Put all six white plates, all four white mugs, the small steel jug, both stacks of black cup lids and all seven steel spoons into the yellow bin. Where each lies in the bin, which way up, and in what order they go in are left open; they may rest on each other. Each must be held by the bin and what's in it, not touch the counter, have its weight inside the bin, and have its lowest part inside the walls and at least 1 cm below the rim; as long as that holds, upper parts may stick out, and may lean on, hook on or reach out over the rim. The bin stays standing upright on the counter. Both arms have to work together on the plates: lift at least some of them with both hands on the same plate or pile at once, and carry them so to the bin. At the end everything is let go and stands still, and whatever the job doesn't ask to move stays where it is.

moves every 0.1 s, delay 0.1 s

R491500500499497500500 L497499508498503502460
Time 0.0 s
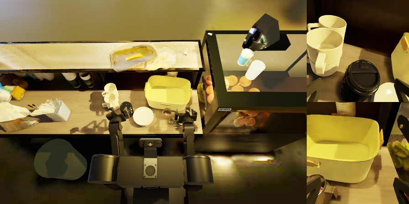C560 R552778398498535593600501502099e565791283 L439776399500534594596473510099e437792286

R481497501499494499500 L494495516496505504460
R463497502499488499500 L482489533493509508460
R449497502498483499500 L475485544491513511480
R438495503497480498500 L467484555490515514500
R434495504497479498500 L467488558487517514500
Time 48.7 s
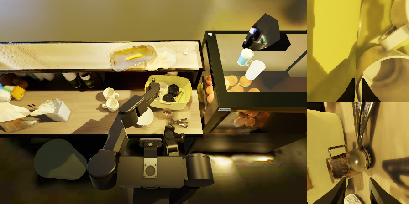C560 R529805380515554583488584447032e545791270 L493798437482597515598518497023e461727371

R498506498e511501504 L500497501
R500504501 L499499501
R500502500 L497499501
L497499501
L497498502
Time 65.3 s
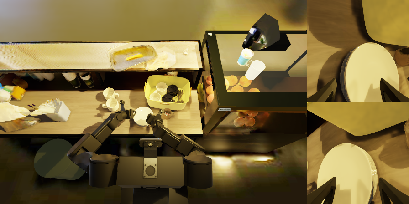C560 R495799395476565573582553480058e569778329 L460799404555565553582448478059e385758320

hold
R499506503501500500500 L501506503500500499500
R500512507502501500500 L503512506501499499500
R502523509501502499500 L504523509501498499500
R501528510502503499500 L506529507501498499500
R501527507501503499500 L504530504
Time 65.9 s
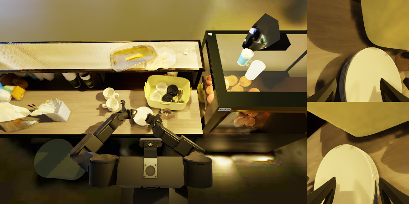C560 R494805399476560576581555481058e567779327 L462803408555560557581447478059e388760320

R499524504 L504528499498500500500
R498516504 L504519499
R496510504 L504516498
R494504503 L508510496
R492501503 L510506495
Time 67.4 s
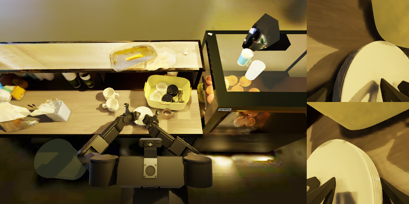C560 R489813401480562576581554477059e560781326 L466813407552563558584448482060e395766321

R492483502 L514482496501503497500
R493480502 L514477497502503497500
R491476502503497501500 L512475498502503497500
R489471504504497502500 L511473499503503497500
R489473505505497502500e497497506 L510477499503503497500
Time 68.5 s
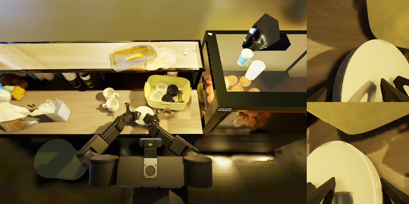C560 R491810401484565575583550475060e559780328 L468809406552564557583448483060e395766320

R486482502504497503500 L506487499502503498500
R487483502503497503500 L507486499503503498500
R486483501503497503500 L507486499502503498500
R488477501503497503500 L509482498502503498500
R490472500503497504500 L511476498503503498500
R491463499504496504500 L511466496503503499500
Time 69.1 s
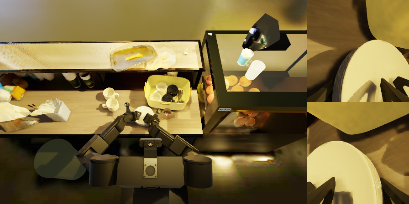C560 R492809400484565574582550474060e560780329 L469808405552564557583447484061e394766321

R491456498505495503500 L511459494503503499500
R491446498506495503500 L511450493505503498500
R492443495506495503500 L512446492505503499500
R494441495506495504500 L514445492504503499500
R496442496505494504500 L516445493505503499500
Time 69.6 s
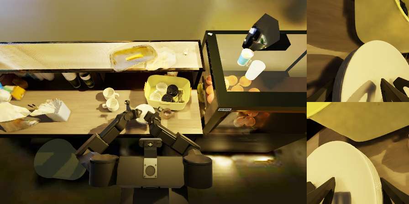C560 R494793398483566574582550474060e563775334 L472792402550565557584447486061e394764323

R499443501505494503500 L519446497505503499500e506495516
R503445505506494503500 L523449500504503499500e512496521
R510452513505495502500e515476522 L531455510503502497500
R518460519504497501500 L539457518504503496500
R521465525504498501500 L541465522504504497500
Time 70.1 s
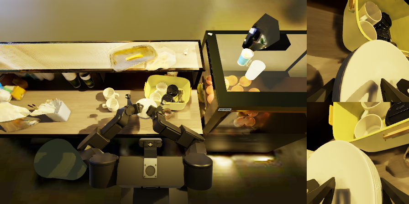C560 R500774402479563574583552479061e570766344 L477772406549564560584448486061e398760332

R521469528503497501500 L541474524502504498500
R521472530503498501500 L540479526501503498500
R521476532 L540481527501503499500
R522477533 L540484527500503499500
R523479534 L541485528500503499500
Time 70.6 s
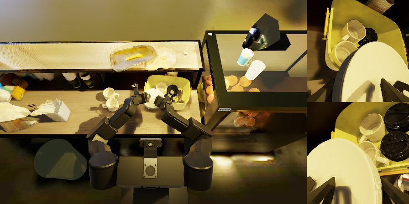C560 R512765415477563574582553481061e580756348 L490763420549562561584447486061e411756347

R524483535 L542490528500503499500
R524487536 L541494529500504499500
R523498534 L540504527499504499500
R521505533501500499500e504498499 L538511526499503499500e538497515
R519515528e500504497 L536521522498503499500e537501510
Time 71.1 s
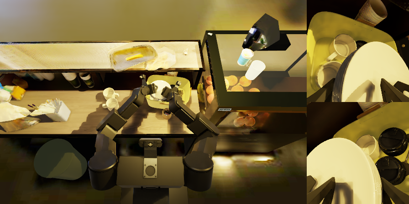C560 R524765431477563574583553482061e587752349 L502764436551562560583447484061e424752356

R515522525 L534525521499503498500
R510530520499501501500 L528528520499503498500
R510533518 L527530518498503499500
R509530519499502501500 L527526519498503499500
R509527519499503502500 L528521521499504499500
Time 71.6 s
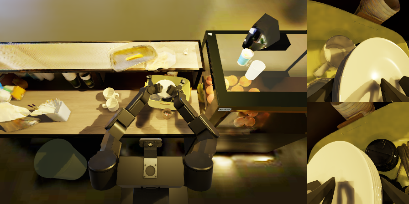C560 R533778441479562576583552481061e587754347 L510779445553562558582447482061e436752359

R509519519499504502500 L527513521499505500500
R508514517499504502500 L527509520499506500500
R504513516500503502500 L523510517500504500500
R500514514 L518515513499502500500
R496513511 L514518506
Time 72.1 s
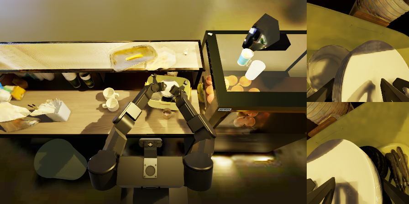C560 R540791449485563576582552474061e584756347 L518789456558561555581446475061e449743365

R494511508e488505502 L511517503
R493503505e491505501 L511506501
R493499502 L509499500
R497497500 L504498500
R500496499 L501498501
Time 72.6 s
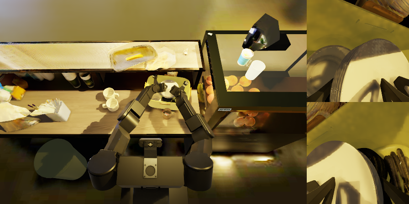C560 R540794451484562577581553474061e581757347 L519793457557561554581446476061e455739367

R505496498 L496498502
R511496497 L492497504
R513495496 L488497505
R513494497 L484498507
R512494499 L483498508
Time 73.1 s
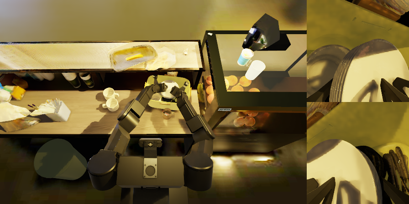C560 R542794450482562576581553475060e583758346 L520793456560561552579445474061e455739367

R509495500 L483499508
R507495501 L483500507
R507497501 L483501507
R507497501 L483502507
R507497501 L482502507
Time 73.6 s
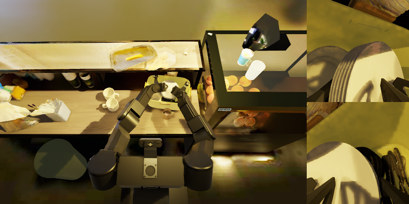C560 R542793450482561577581554476060e584758345 L520792456560560552579445473061e455739367

R506499500 L484500506
R504500500 L485502505
R502500500 L487503504
L493502502
hold
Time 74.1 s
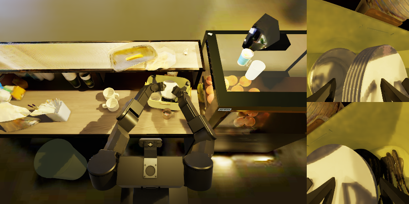C560 R543793450482561577581554476060e585758345 L517792458559561553580445475061e452739367

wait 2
L494495494
L489491487
L488479478503496503500
L491479467502491508500
R504493497 L501467462505488512500
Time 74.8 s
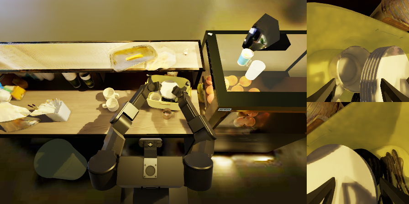C560 R543793450482561577581554476060e585757345 L506789453545568558587453487061e442745364

R507486495 L501458465506483515500
R505473490501501498500 L488460470505487512500
R499467485500502496500 L469469475502488512500
R478461477502499492500 L443480485500490511484
R464461472502498487500 L436484493500493508484
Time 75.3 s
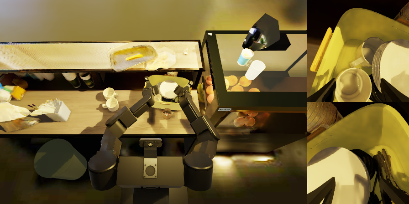C560 R547783442491566575582547468060e590755344 L491776439509575566596476513052e432747361

R459466462504489486500 L428490498499492507492
R462470455506482487500 L432495497498493506500
R478486446505479485476e526490489 L433500498498493505500e461498485
R484494445504477484476e530489486 L431504499498493505500e463501482
R480506444502476485488 L430508499497492503500
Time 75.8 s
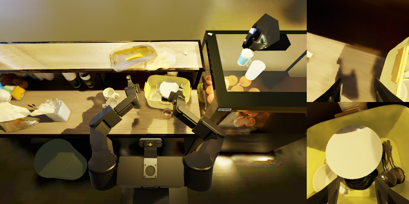C560 R535772424490564576595528490041e595750344 L459773439493577564596487526043e413742358

R476515444501474485500 L428516497495492503500
R474525452500474486500 L427516498494492503500
R474531460501475487500 L426516499495492503500
R477537475500481490500 L425519499495492503500
R482539485499485493500 L424521498494491503500
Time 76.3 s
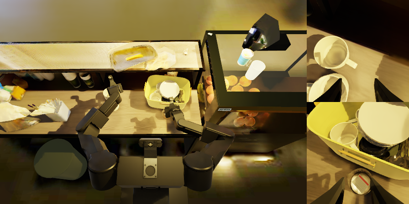C560 R521781401470566569593504536034e603745341 L422777440482580557593495536043e396739349

R490532498499493495500 L434524499494492503500e488504487
R497528506499500497500e491513498 L445524501496493502500e495507491
R497516505e492512498 L468527501497495501500
R494510500 L484528501497497500500
R497502502 L496519500
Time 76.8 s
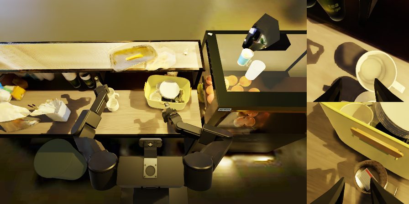C560 R519791400469569566591501542034e602748340 L398785442474581552590501544043e391739346

R497501503 L505513498498499498500
R497502503 L510509499
R497502503 L511508500
R497502501 L511509499
R498501500 L511509499
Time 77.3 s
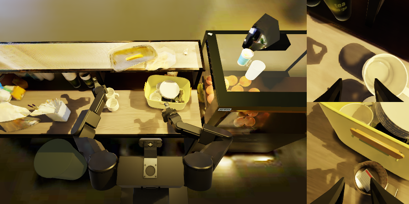C560 R519791401469568566591500542034e602748340 L396786442473582551589501545043e392739345

L511508500
L511505501
L511502502
L509502502
L505501501
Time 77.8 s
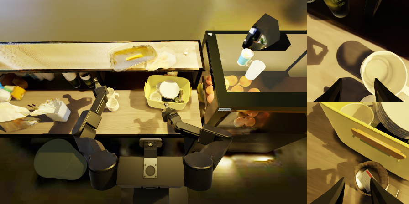C560 R519791401469568566591500542034e601749340 L398788442475582550589500545043e392740346

L502501500
hold
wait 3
L500506503
L500513506
L498526508
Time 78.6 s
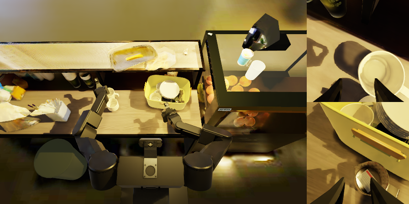C560 R519791401469568566591500542034e601749340 L399789443475582551590500544043e394741346

L496534509498500500500
L493533507
L490527505
L491517504
L492513503
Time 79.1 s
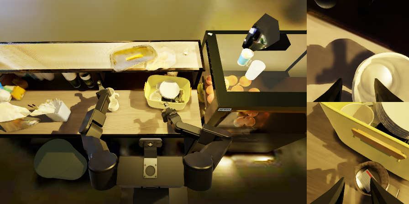C560 R519791401469568566591500542034e601749340 L398805446476583550590501543043e401744350

L496504504
L497501502
L498497501
L498496501
L498495501501500500460
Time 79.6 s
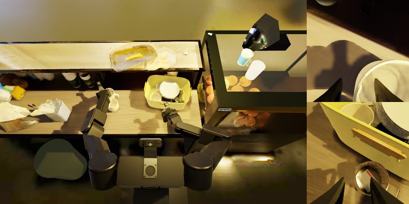C560 R519791401469568566591500542034e601749340 L398807447475583550590501543043e402744351

L498494501501500500460
L496493501501500500471
L495492502501500501490
L494491502501500501490
L494491502501500501490
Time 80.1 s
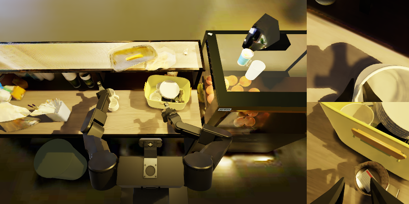C560 R519791401469568566591500542035e601749340 L398806447476584549590500543011e402744351

L493489502
L492487502
L491481502
L489477501
L487473502502499502490
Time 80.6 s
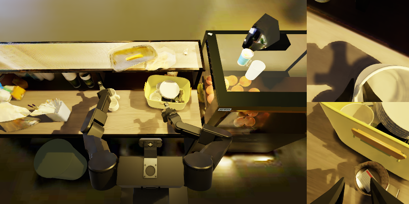C560 R519791401469568566591500542035e601749340 L402804447479585549590498543011e402744351

L480471502502499503490
L474475502503498504490
L471479502503498505490
L473485500502498505490
L474485500502498504490
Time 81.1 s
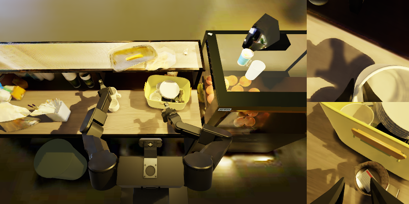C560 R519791401469568566591500542035e601749340 L404801447480585549591497542011e401743351

L475486500502498504490
L474486500502498504490
L478489500501498503490
L490493501
L499497502
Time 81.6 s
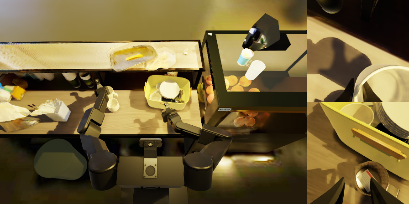C560 R519791401469568566591500542035e601749340 L397797447476583550590499544011e399741350

hold
hold
R498507503 L504493500501500500490
R497513506500502500500 L507485500503499499490
R496524510 L517477500507499497490
R495531513500502499500 L522475498509498496490
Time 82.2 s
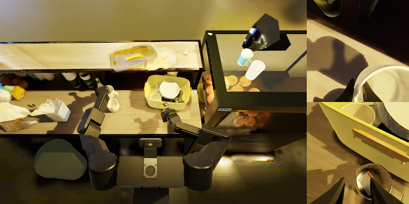C560 R516795403469567567591500541035e599751341 L400792448475582552589497546011e398742349

R499530513 L533471496511498495490
R500527510 L542473492511499495490
R501520508 L556472490508503496490
R501517505 L566470490505505496490
R501511501 L577475490501509498490
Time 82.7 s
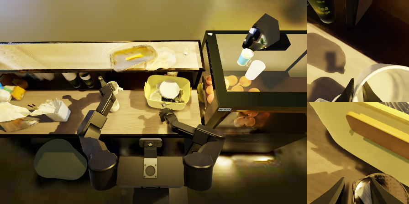C560 R515803409470565570592499540035e594755341 L415777443475575562586487550011e399743349

R503511498497501500500 L587477492498512499490
R503509497497501500465 L593475495498514498490e535494527
R504508497497501499465 L590475495498513499490e538493527
R502507495497500499479 L588484491497512498490
R503508494497500499486 L587486492497512499490
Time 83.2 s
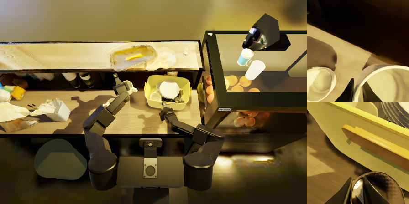C560 R515803410470565570592500539015e593755342 L447768438482579559592492539011e410740357

R503506495497500499486 L586491493498513500490
R503505495497500498486 L586497494498513501490
R503503495497500499490 L573513496496510502490
R504501497498500499489e502501498 L560523502496509503490
R503494497498500499490 L545532505495507504490
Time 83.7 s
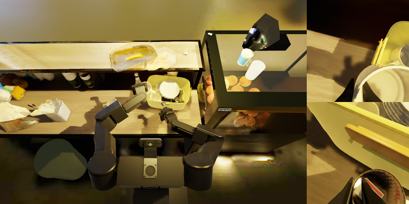C560 R515803409470567568592500539011e593755342 L478768437489580559597497522011e427737366

R502488497499500499490 L539539504493505503490
R501483498500500500490 L535543501493504502490
R499479499 L530549497492503501490
R502482502 L519545493493501500490
R504485505503499500490 L513535492495499499490
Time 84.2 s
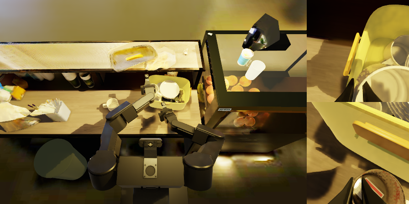C560 R514801406471569566592501539011e593755342 L487781441487581557599505516011e439740367

R505490505 L514517494497500497490
R505491505 L513510494497500497490
R504491505 L513507494497501497517
R504491505 L513506494498501498517
R503492504 L513506494498501498514
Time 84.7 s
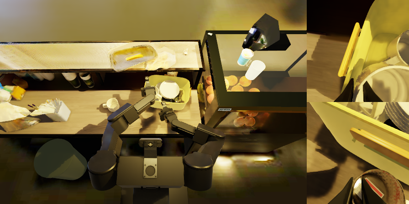C560 R515799407471569567592501539011e594754342 L487785441487582556599505516023e441742365

R501496501 L510506494498500498500
L510506494497500498500
L510506494498500498500
L510506495
L510506495
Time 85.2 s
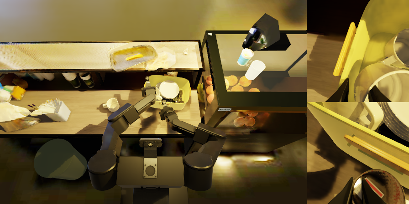C560 R515798408471568567592500539011e595753342 L488785441487582556599504516025e441743365

L509506495
L508503496
L506500498
L504499500
L502500500
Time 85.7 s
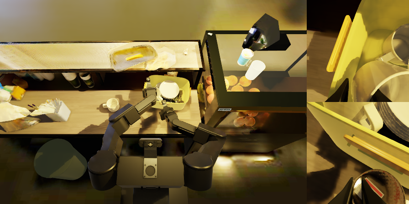C560 R515798408471568567592500539011e595753342 L490787440488583554599503516026e442743365

hold
hold
hold
L500492497
L501484493
R502493497502502499490 L495473493
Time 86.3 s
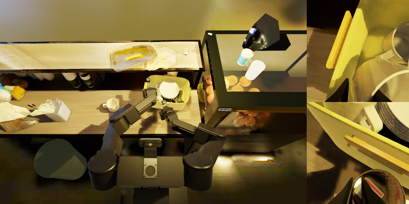C560 R515798408471568567592500539011e595753342 L490787438489585552598503517026e442743365

R505486494504504499490 L486468494503501501500
R507483485508507498490 L456468498505499501500
R511484477511510496490 L426475499505496502500
R511481468513513496490 L408490493504495503518
R514478465515516495490 L409495489504496502518
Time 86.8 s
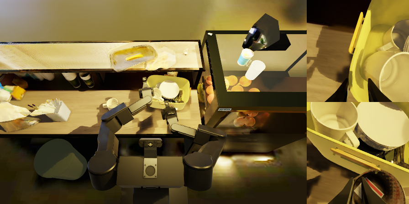C560 R523786406489554583597488520010e595752343 L481776432492585552599499516030e429741364

R508468475514514495490 L415504483503498501510
R504457490515512493490e480490522 L416510481502498502500
R501447521517511493490e485503507 L416513481501496502500
R515469535510519496490 L418512483501496502500
R519485547506521494490 L430513488501497502500
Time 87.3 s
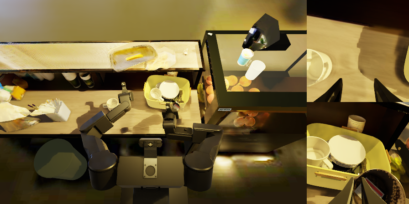C560 R532761404522524595595475484010e587750349 L444782424491583555598499518043e400745348

R512495557500520495490e470513507 L440514492501496502500
R509507559496521493490e459518507 L461515498501497502500
R511522551492524495490 L472516502500497503500
R511541541486525495490 L477510502499497503500
R513542538486527497490e439511508 L482503500500498502500
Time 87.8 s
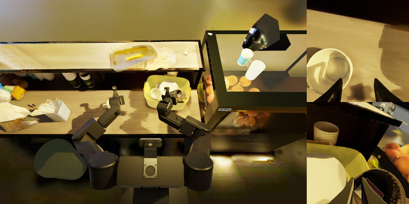C560 R537765428555528579582463455010e571755353 L432789424490583555598499520043e391747339

R516532533490526505491e440509506 L487498500
R515539521490526514491 L487499499
R516534511492521515491 L487499498
R516522508496518514491 L487499498
R512516504499514515491e477495503 L487498499
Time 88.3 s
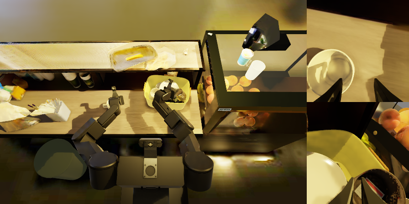C560 R545776439573544552567470432010e550755357 L431789424490582556598498520043e391748339

R506516502498513515491e479497502 L488498499
R504518498499512517491 L492498500
R503515499500511516491 L497499500
R505513499501511515491
R504514498501511516491
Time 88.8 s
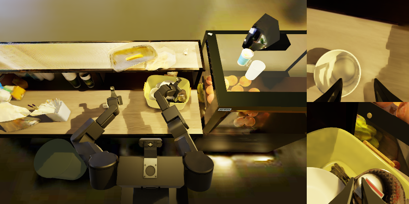C560 R551781441568563538554491417010e544752359 L428789424488582556598500521043e390747338

R503516497501510516491
R504516497501511515491
R503520497501511514491
R503524497500510514491
R500529495498506510491
